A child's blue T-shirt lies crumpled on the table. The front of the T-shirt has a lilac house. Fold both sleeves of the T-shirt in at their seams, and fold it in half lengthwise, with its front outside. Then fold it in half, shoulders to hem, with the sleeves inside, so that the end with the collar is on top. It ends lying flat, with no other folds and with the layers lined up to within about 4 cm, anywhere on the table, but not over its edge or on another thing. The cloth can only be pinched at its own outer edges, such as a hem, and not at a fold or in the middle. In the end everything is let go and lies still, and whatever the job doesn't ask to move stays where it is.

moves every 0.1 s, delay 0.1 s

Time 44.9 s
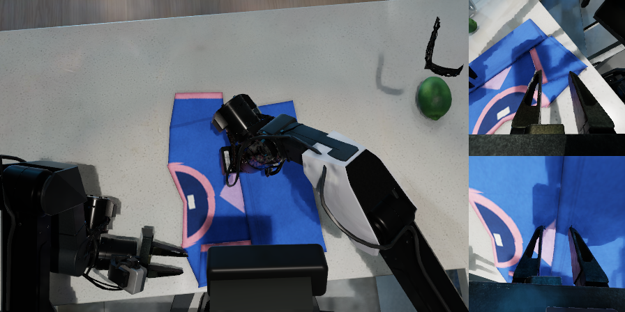C576 R501749306478597505596521517029 L477740259595530491479542412029

R502508500499500500471
R502505499499500500471
R502503500500500500485
R502502500500500500489
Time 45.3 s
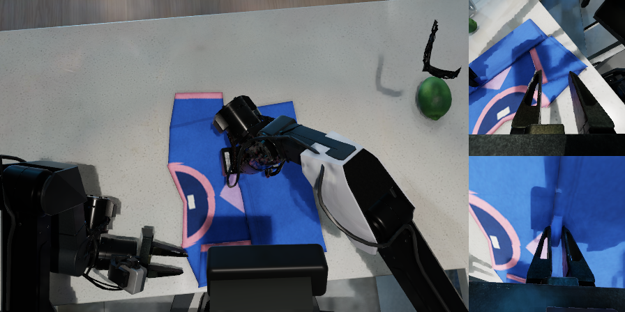C576 R501750306478597505596521517012 L477740259595530491479542412029

R502502500500500499489
R502502501500500499489
R502502501
R502502500
R501502500
hold
hold
R502501500
R502502500
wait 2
R504489501499500501490
R508478502499500503490
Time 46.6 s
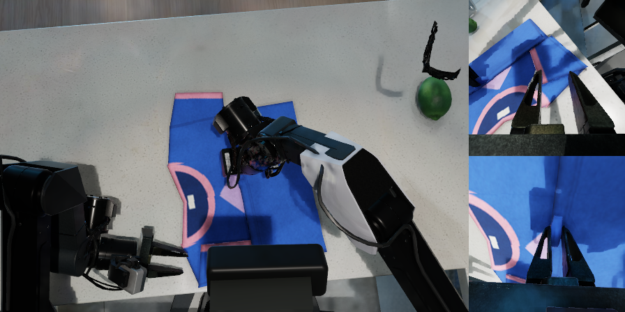C576 R501751306478598504596521517012 L477740259595530491479542412029

R516462505500501504490
R523450508501501504490
R532449509
R538453508
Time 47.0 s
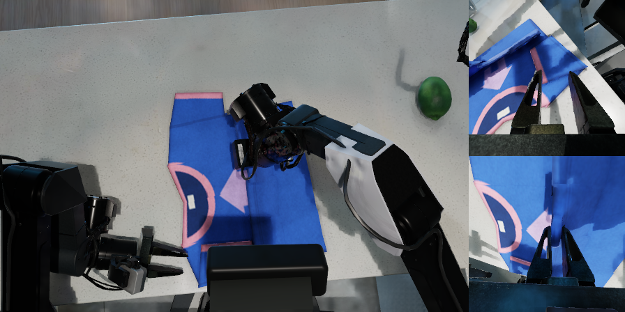C576 R509735308474596504595525517012 L477740259595530491479542412029

R544459508499501502490
R545460509499501504490
R544471509500502504490
R540480508500502505490
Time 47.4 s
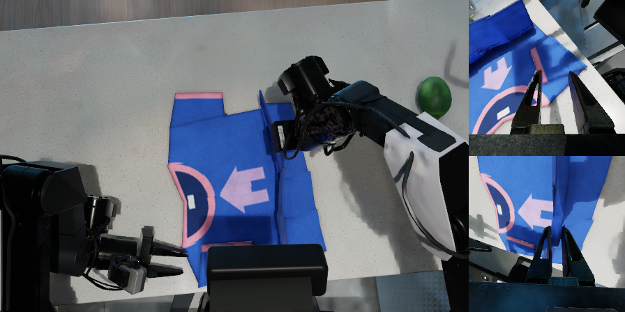C576 R525720311470595503594530517012 L477740259595530491479542412029

R536486506499501505490
R537495507498501506490
R538504506498501507490
R540508506498502507490
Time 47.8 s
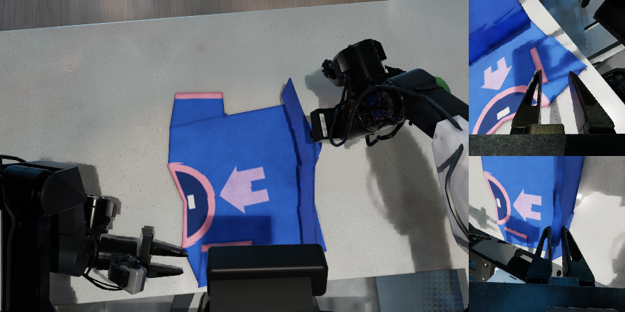C576 R538717313460592501591539517012 L477740259595530491479542412029

R538513506498502508490
R536516507498502510490
R533519506498502509490
R531524505497502508490
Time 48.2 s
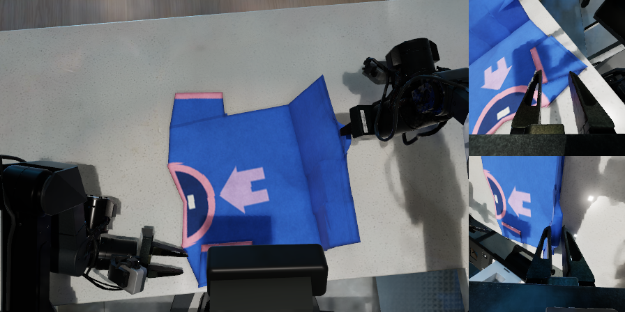C576 R551721315448585500584551516012 L477740259595530491479542412029

R529527504497502509490
R524523503497502507490
R521521502498502506490
R516518503498501506490
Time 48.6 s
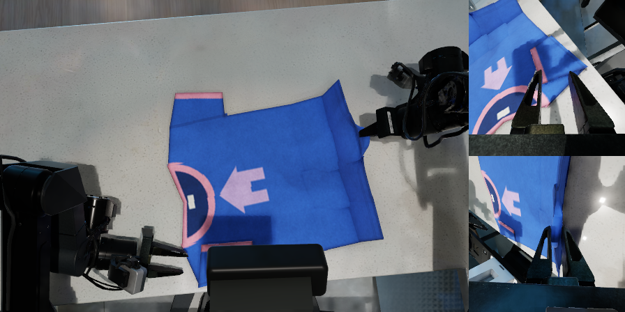C576 R560730316439579498578561514011 L477740259595530491479542412029

R514516502498501505490
R513514502499501504490
R509510501499500503490
R508507502499500503490
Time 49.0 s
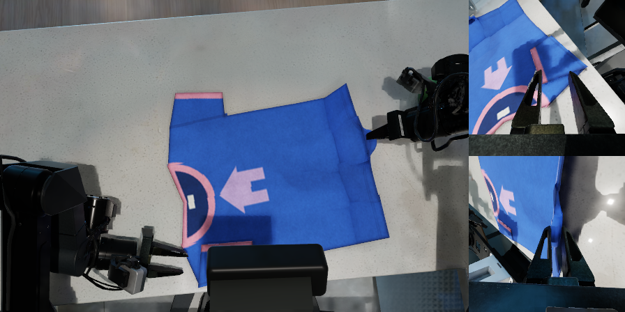C576 R564735317434575497574566513011 L477740259595530491479542412029

R506507502
R507507502499501502490
R506506501
R506506501500501502490
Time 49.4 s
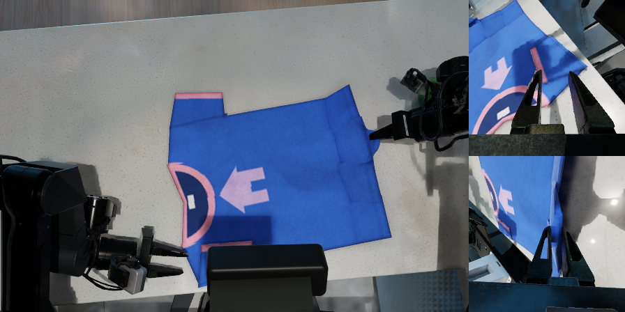C576 R566737318432573496573568512011 L477740259595530491479542412029

R505506501500501503490
R504504500499500502519
R503502500499500500519
R501500501500500500515
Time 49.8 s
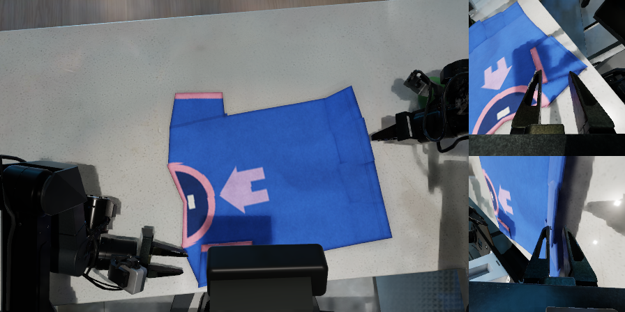C576 R567739318430572496571570512027 L477740259595530491479542412029

hold
hold
hold
hold
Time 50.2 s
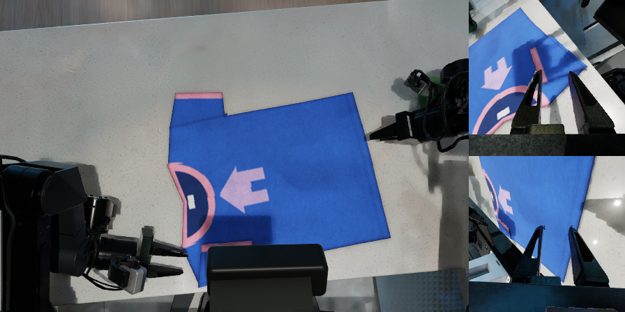C576 R567739318430572496571569512030 L477740259595530491479542412029

hold
hold
hold
hold
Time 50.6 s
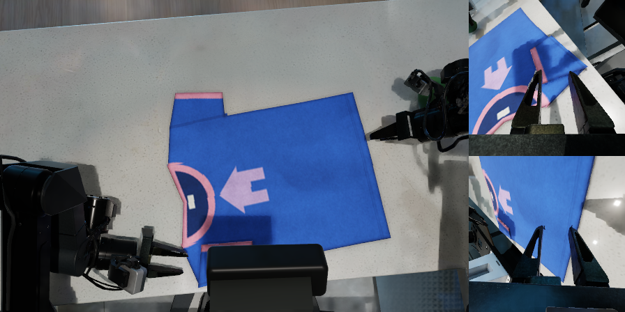C576 R568739318430572496571569512030 L477740259595530491479542412029

hold
R506486500
R511473500
R513472502
R506481505503498498500 L500499504498497501500
R500494504504496497500 L500497507496494503500
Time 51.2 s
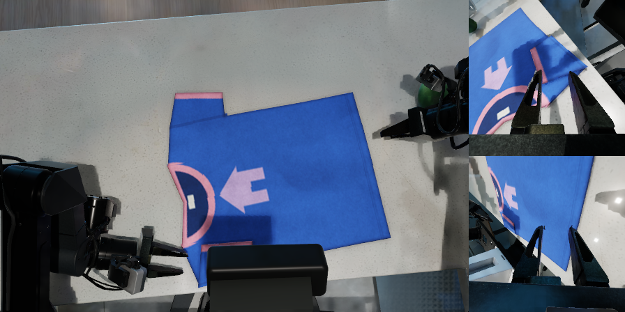C576 R571730318431572496571569513030 L477740259595530492480540411029

R497500503505493495500 L499495511495490505500
R496502503505490493500 L498492513493488507500
R494501505506488493500 L498492516493486507500
R494502505506488493500 L499492518494486507500
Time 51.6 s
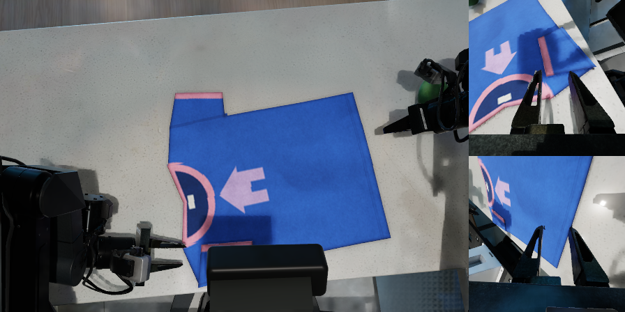C576 R572731320438578494574561527030 L476738265592539505493527404029

R494502504506488493500 L499496517493486507500
R494502504507487492500 L498497518493486507500
R494502505507487492500 L498497519493486507500
R493501505506488493500 L499497519493486507500
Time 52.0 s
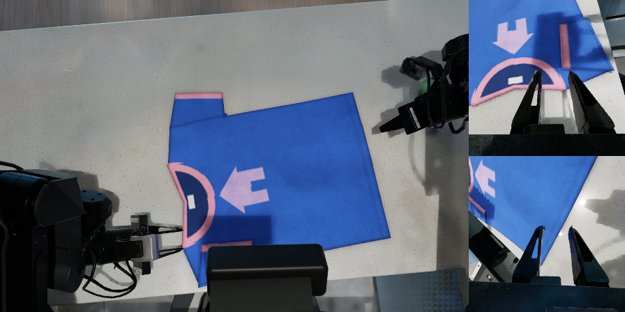C576 R570731322449585492574549545030 L474738272584551518512514402029

R494502505506488493500 L499497519493486507500
R494502505507488492500 L499497519493486507500
R494502505507488492500 L499497520493486507500
R493501505507487493500 L500497520493486507500
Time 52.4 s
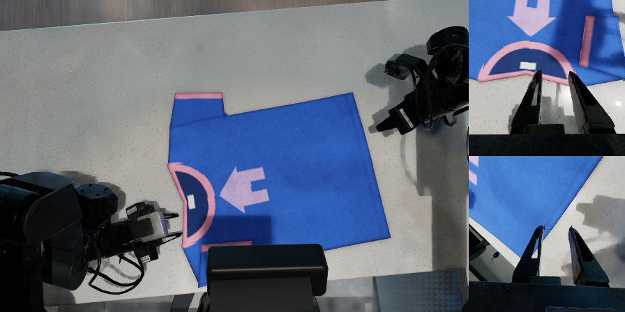C576 R569733323460591491570537561030 L473739279573563527532504405029

R493501507507487493500 L500496521493486507500
R492502507507488492500 L500496520493486507500
R491503507507488492500 L500496521493486507500
R490503508507487493500 L500496521492486507500
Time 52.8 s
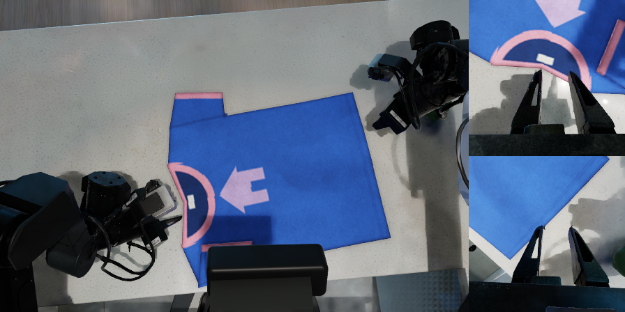C576 R568733325472596494561523576030 L472740286558575532552497414029

R491503509507487493500 L500496521493486506500
R491503510507488493500 L500495522493486506500
R490503510507488493500 L500497521492486507500
R489503511507488492500 L500496522493486507500
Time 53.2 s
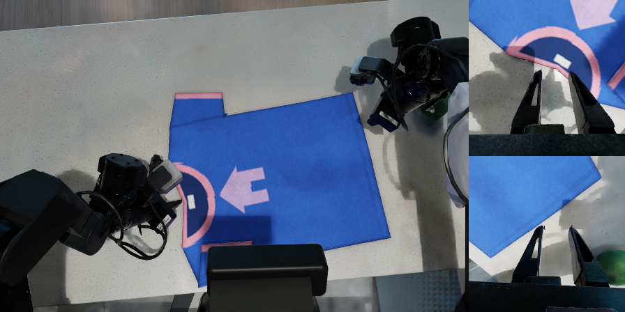C576 R566734329483598500548509587030 L470740293542585532570493428029

R489504510507488492500 L501496521493486507500
R488504510507487493500 L500497520492486507500
R489504511507487493500 L501497521492486507500
R488504512507488493500 L500499521492486507500
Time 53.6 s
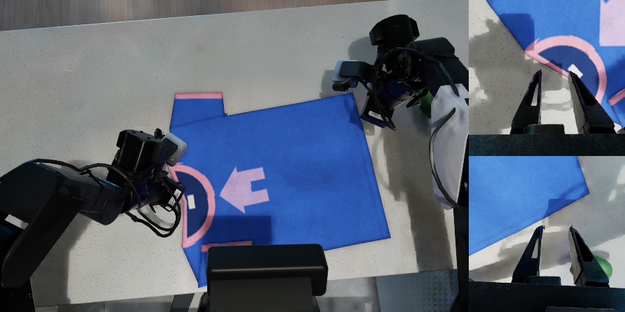C576 R563736333493600507532496595030 L469739301526592529584493446029

R488505512507488492500 L500499520492486507500
R487505512507488492500 L499499520491486507500
R487505512507488493500 L500500520491486507500
R488506512507488493500 L500500521492485508500
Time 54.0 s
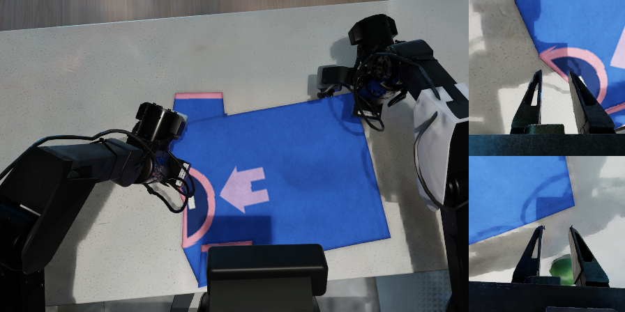C576 R559737338502599516514484598030 L468739307510597520594497466029

R489507511507488493500 L500503519492486508500
R489508510506489493500 L501505517492487507500
R491505506504493496500 L501505512495492504500
R493507503502494497500 L500506510496494503500
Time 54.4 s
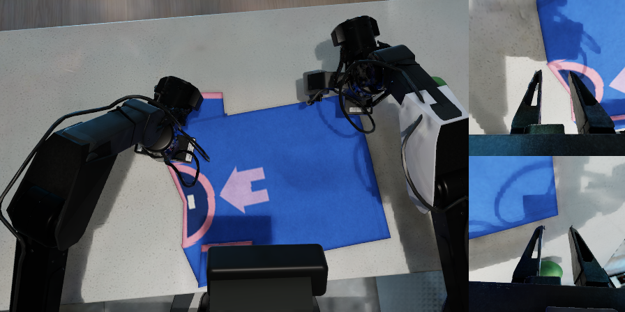C576 R556740343508596525498475597030 L468741313499599511598503483029

R495505505503495497500 L498505508496493504500
R494505504503495497500 L500505509497493504500
R494506503502495497500 L499506507496493503500
R495504501501497498500 L499503505498496502500
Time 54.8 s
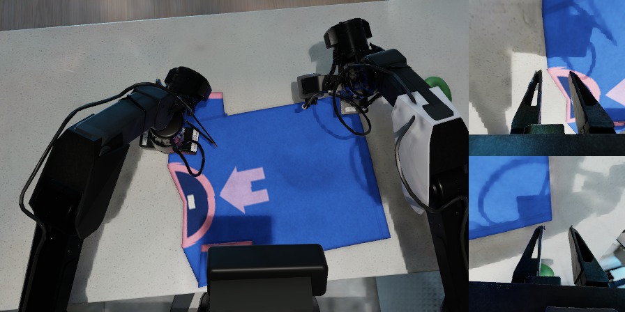C576 R555741345510595529490471595030 L468743315493600504599507492029

R496504502502497498500 L499503506498496502500
R495503503503495497500 L498504506497494503500
R495503502502496497500 L498504508498495502500
R496502500 L498504504499498501500
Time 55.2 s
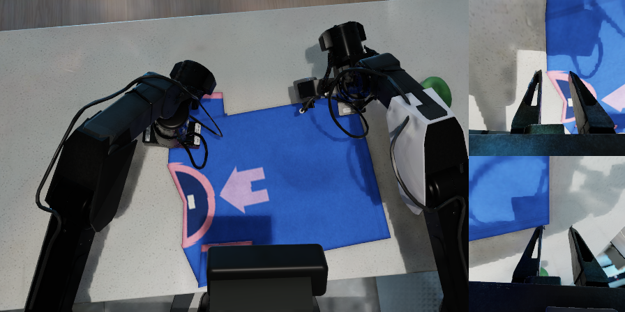C576 R554742346512594532485469594030 L468744317490599500599510497029

R497501500 L498501503
R498500500 L499499502
L499499502
R498501499 L498499501
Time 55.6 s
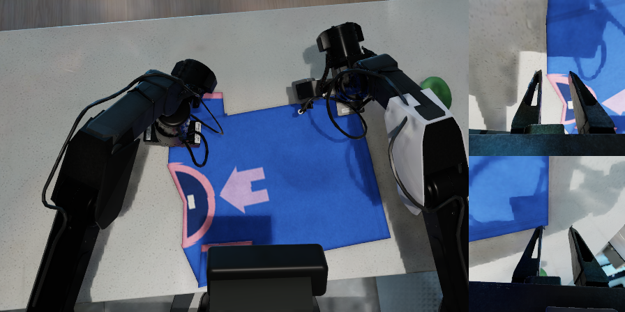C576 R554743346512594533485469594030 L468744317490599500599510497029

R498501499 L498499501
L498499501
L499499502
L499499502
L499499502
L498499501
L498499501
L498499501
L499499502
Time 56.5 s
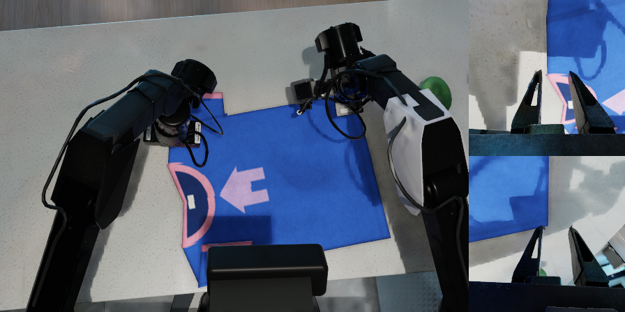C576 R553743346512594533484469594030 L467744317490599499599510497029

L499499503
L499499502
R499508500500500500492 L497506503
R498514500500500500492 L495513504
R499514498 L495512504
R500512497 L496512501
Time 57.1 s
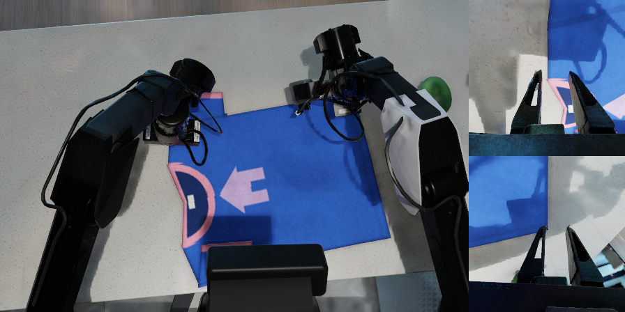C576 R553746346512594533484469594023 L467747318490599500599510498029

R499509499 L497510501
R499508500 L497509502
R499509499 L497509502
R500508499 L497508502
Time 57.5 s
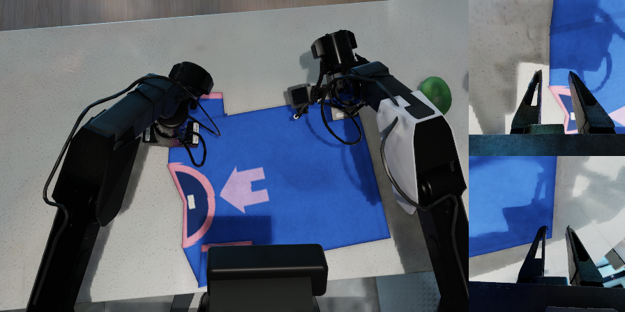C576 R552749346512594533484469594023 L466750319490599500599510498029

R500507499 L498508501
R500508500 L498508501
R501505500500500500478 L498506501500499500471
R501503500500500500478 L498504501500499500471
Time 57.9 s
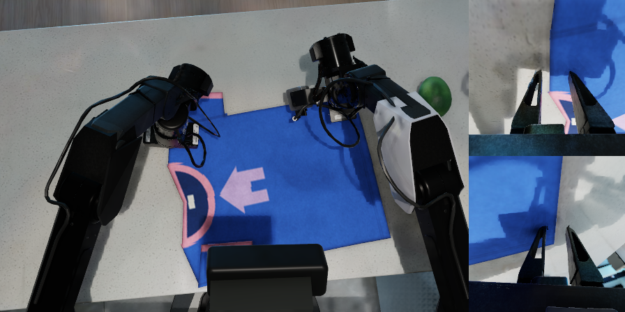C576 R552752346512594533484469594012 L466752319490600501600510498016

R501501500500500500489 L498504500499499501484
R501501500500500500489 L499503500499500501489
R501501499499500500489 L498504499499500500489
L499503499500500500489
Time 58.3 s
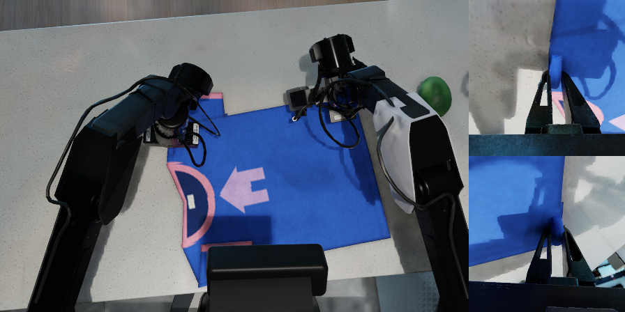C576 R552752346512593534484468594012 L466752319490599500599510498012

L498503500
R501502499 L499503500
R501502499 L499503500
R501502499 L499503500
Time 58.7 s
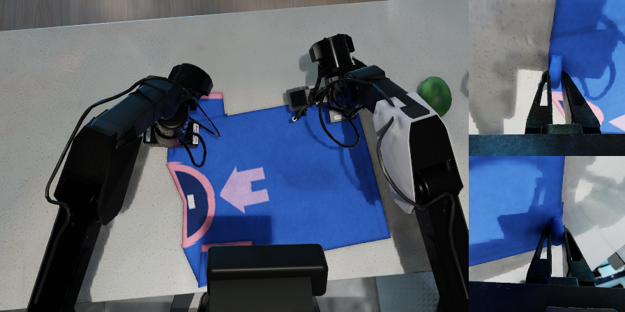C576 R552752346512594533484469594012 L466752319490599500599510498012

R501502499 L499503500
R501502499 L499503500
R501502499 L499503500
L499502500
L499503500
L499503500
L499502500
L499503500
L499503500
R500497500502500501490 L499499501503500499490
R499493501503500501490 L499496502507501498490
R499487502505500501490 L499490502513503496490
R500481504507500501490 L498485501516505495490
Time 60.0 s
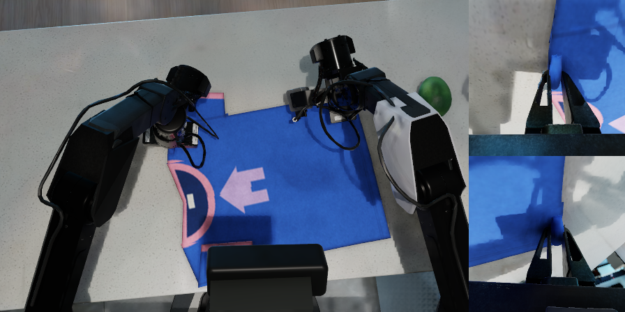C576 R552752346511593536484466593012 L466752320493599511600507497012

R500479503507500502490 L498481500517505495490
R499474506508499502490 L499478502518504494490
R499473506508499502490 L500477502519504494490
R499475506508500502490 L499478501519505494490
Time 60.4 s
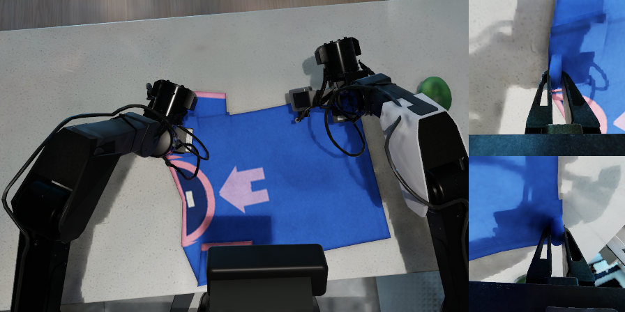C576 R552746347509590543484459590012 L466745322502594535600501492012

R499475506509500502490 L500479500518505494490
R499475506509500502490 L499480501518504493490
R499475505508500502490 L499480502518504493490
R499474505508500502490 L499480502518504494490
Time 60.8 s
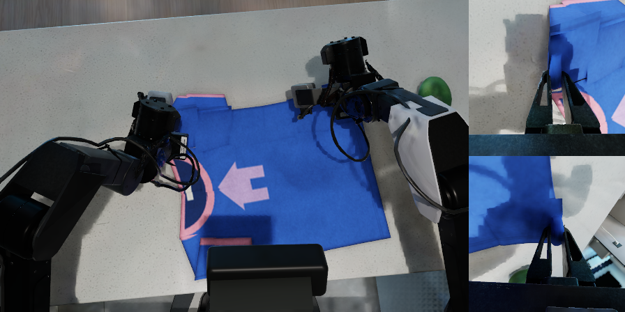C576 R552739348507586551485450586012 L466738323513581557599496484012

R498474505509500502490 L498479502518504494490
R499473506509500502490 L498479503519505494490
R498465509510500502490 L495473507518505495490
R497457513511500502490 L492468511516505496490
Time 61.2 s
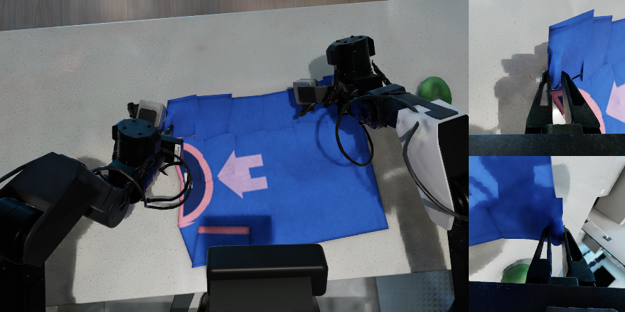C576 R552732350505581559486442580012 L467730324524563574596493474012

R494445518513499503490 L490458519516506497490
R493438521514499504490 L488450524516507498490
R493432524515500504490 L486446527516507498490
R493430524515500504490 L486444529516507498490
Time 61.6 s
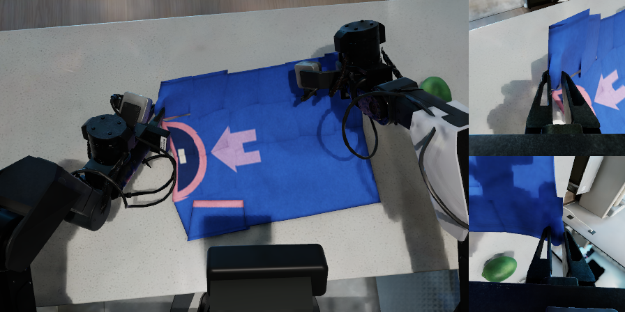C576 R550713357502571571487430570012 L464715332535547581592496462012

R493431523515500503490 L486444528515507499490
R494432522514500503490 L486445527515507499490
R493434522515499504490 L486446527515507499490
R494436522517500504490 L486448526514508499490
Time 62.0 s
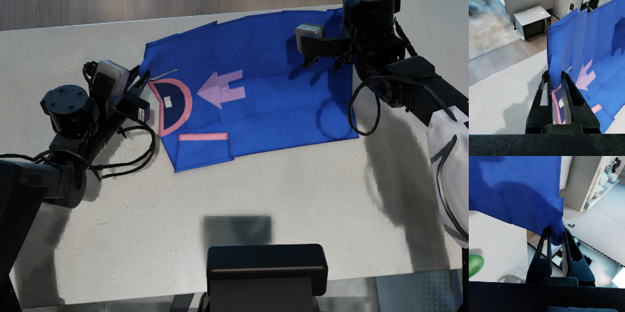C576 R547691366499557582489419557012 L460696342546531583587503451012

R494443520518500505490 L487453525511511499490
R494447519520500505490 L487455524509513500490
R495452516520500505490 L486459523508513500490
R495455514520500505490 L487462521507513500490
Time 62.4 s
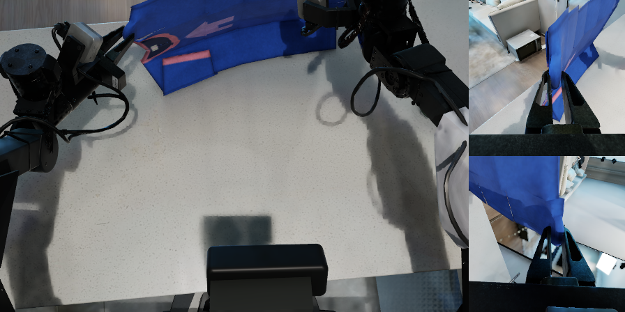C576 R545672373496536593494407535012 L456679350562520575576509435012

R498466503512500503490 L491473510506513501490
R501476492504499501490 L495480498505513501490
R504486477494499499490 L501490482504512501490
R508489466488500498490 L504496472504511502490
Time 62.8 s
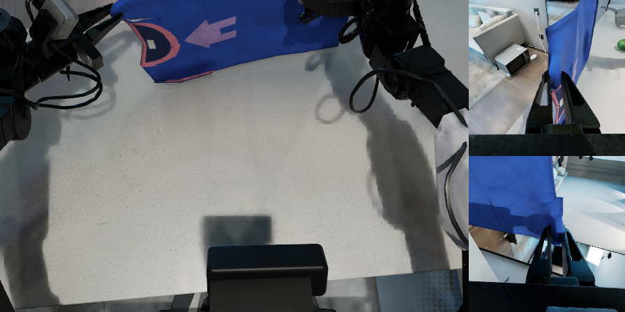C576 R545666372495531595494405531012 L455673350576517563562514422012

R506487475492500499490 L504499478502507501490
R507492475491500499490 L503500478502506501490
R508501469487500498490 L505504471503509501490
R506501475490500498490 L504503477502507501490
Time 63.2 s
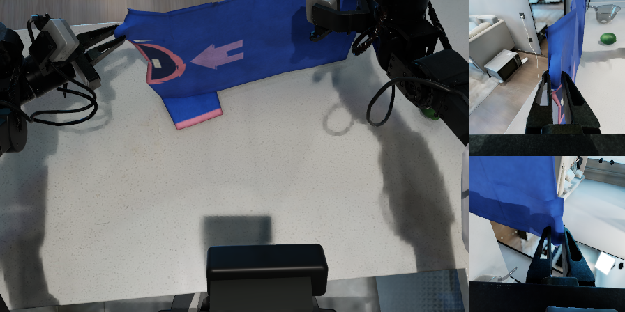C576 R547668361496549587490413548012 L458676339583517553551517416012

R506500476491500498490 L504507479502506501490
R507507472487500497490 L505511474503509502490
R506506476489500498490 L504510477501507502490
R506507477491500498490 L503512478500506501490
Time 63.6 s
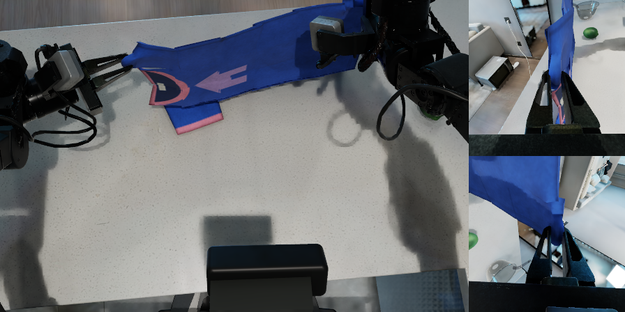C576 R549674351498564577486424563012 L460681331587518545542520411012

R507510473490500498490 L505514473502508501490
R506508475490500498490 L504514477502507501490
R506510475492500499490 L504514477502505502490
R506512472493501499490 L505516474502505502490
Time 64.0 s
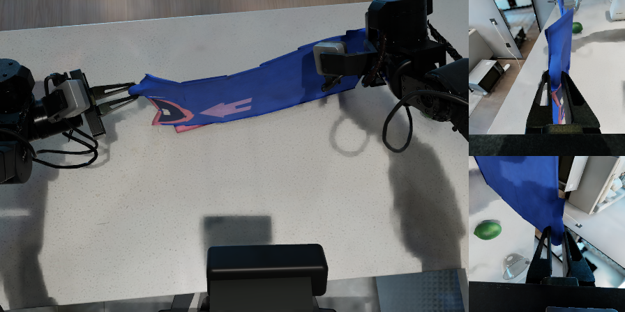C576 R552680342501574568484433573012 L462687322591519537533523408012

R508513469493500499490 L507518470501506501490
R507514469495500499490 L507518471502506501490
R508516470496500499490 L508519470502505501490
R507517469496500500490 L508520470501505501490
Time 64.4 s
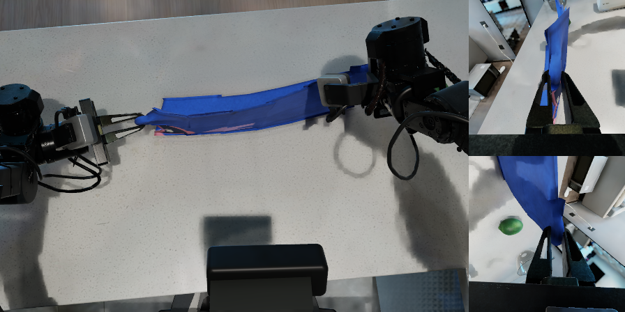C576 R554688330502580560482442579012 L464695311593520531526527407012

R505509479 L506513479501504501490
R505510480498500500490 L505515481501504501490
R505515478 L506519477502505501490
R506520473498500500490 L507525472500505501490
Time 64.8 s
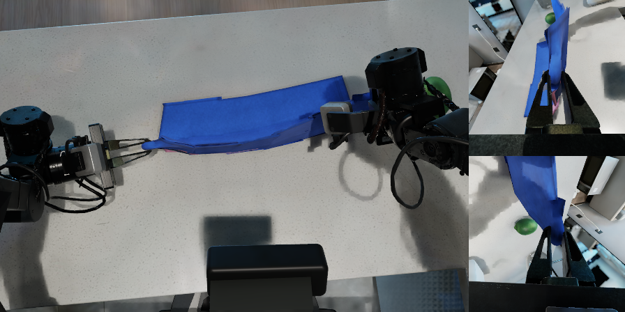C576 R557695321503583556482445582012 L466702302594521526519530407012

R504513480 L505517481500503501490
R504513482499500500490 L505517481500504501490
R505517479 L506520478502505502490
R506522473499500500490 L507525474500505502490
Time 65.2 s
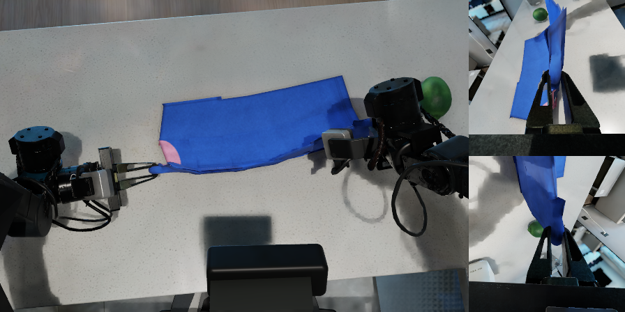C576 R558704313503584554481448583012 L468711294595523522513532406012

R505515480 L505518482499504501490
R505513482500501500490 L505517482500504501490
R505516480500501501490 L506521479502505502490
R506522474499500500490 L507526473501505502490
